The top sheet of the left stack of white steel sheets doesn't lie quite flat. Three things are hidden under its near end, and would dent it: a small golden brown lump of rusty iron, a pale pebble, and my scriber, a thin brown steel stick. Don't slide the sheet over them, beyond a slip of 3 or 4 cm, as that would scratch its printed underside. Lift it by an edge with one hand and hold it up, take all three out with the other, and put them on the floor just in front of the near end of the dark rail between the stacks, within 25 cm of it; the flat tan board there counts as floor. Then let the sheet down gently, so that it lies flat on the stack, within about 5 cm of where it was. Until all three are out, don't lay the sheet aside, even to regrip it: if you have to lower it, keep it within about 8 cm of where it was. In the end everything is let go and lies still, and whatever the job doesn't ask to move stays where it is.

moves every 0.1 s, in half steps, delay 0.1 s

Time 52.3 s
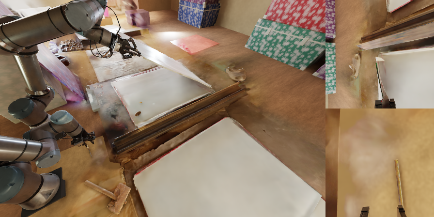C549 R374697335500600500415500448036 L466585432573558537448581474010

hold
hold
hold
R504502502
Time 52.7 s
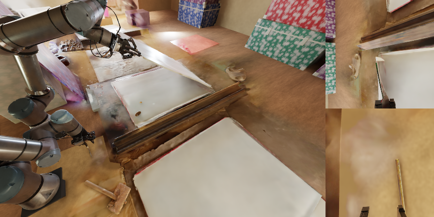C549 R375697336500600500415500448036 L466585432573558537448581474010

R513500513500504500500
R531496532500508500500
R552492554500514500500
R573488579500518500500
R596484602500524500500
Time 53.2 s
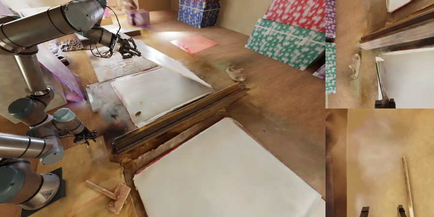C549 R378696339500600500413500450036 L466585432573558537448581474010

R614482626500528500500
R631482648500534500500
R643482666500538500500
R652484683500542500500
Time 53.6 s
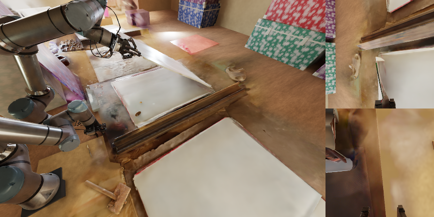C549 R393693356500600500407500462036 L466585432573558537448581474010

R658488695500544500500
R660490706500548500500
R622496659498536501500
R621498665498538501500
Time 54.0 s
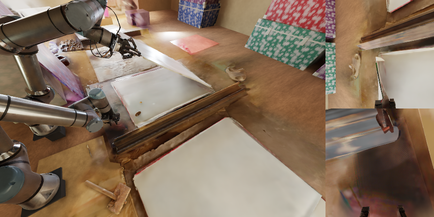C549 R410692376501600500403501477036 L466585432573558537448581474010

R618502671499540503500
R625506689500544500500
R626510702500548500500
R621514705500550500500
